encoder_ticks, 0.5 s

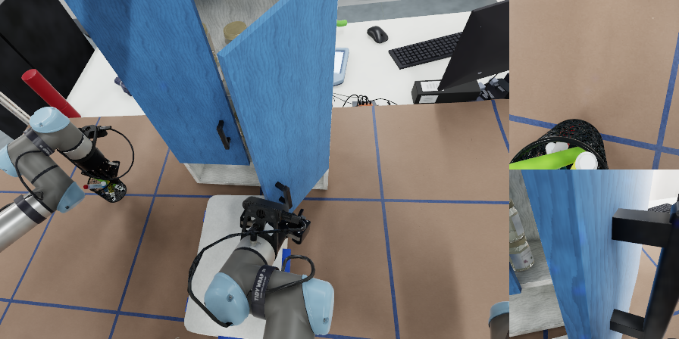R joints 13 -55 116 -114 44 97, 452 -118 250, 79 -20 -58, -25 -97 -1, 88. L joints -61 -111 -86 -100 -128 -49, 598 482 126, -1 0 -100, 16 -99 0, 8. Camera 149 -198 923, 51 20 -84, 10 -98 -18
2199,1425,3370,750,2544,3157,88,1350,781,1070,912,587,1492,8

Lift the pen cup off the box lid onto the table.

2200,1425,3369,751,2544,3157,88,1345,779,1077,908,585,1496,0
